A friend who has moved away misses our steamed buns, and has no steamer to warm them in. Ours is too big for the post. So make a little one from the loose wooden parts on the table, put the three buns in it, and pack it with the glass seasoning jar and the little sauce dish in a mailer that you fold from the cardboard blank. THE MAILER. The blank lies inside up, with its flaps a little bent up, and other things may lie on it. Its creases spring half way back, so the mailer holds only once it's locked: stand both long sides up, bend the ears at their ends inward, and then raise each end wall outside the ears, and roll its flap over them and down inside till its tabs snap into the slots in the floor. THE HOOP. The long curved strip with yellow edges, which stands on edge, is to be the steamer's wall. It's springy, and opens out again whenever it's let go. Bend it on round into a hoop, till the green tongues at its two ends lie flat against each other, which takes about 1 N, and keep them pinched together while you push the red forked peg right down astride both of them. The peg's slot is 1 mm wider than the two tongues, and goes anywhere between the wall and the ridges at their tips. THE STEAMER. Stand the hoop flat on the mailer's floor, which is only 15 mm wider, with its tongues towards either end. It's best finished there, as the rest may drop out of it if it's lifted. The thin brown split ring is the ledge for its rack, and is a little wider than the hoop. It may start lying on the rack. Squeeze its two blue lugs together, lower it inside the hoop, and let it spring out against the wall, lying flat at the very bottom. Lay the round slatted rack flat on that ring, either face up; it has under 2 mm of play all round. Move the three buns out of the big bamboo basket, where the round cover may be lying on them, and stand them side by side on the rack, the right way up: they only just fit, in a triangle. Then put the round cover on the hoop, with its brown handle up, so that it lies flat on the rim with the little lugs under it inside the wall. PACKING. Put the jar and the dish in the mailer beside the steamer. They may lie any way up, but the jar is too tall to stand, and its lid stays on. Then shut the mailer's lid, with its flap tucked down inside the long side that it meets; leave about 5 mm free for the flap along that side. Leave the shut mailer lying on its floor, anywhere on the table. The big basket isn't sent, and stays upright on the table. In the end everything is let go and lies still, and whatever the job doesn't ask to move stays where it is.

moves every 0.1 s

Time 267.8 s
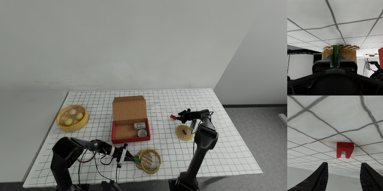C546 R568714399439569539450505413040 L485721317584549479524501597009

R503502496
R503502497
R501501499
hold
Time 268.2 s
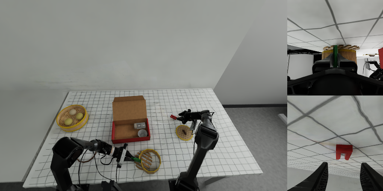C546 R569714398439569539450505414040 L485721317584549479524501597009

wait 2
R494509504498501500500
R488517509497502500500
R485521512497502500500
R484524513497502500500
R489517509
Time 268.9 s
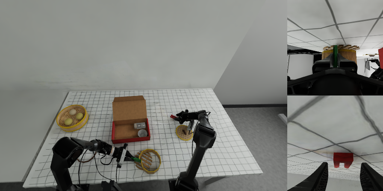C546 R564719400439570538450503414040 L485721317584549479524501597009

R495510506
R499505504
R501503503
R501503502499502500468
